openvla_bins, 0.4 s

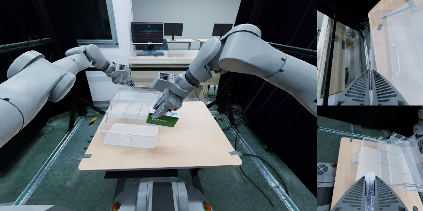R -20 33 580, -52 50 70, 6 -79 61, 23. L -179 -139 874, 41 29 86, -10 96 -28, 3. Base. Camera 574, 1 -84 -54

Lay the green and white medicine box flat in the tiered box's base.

119 132 126 128 125 128 33 128 128 128 128 128 128 2 128 128 128
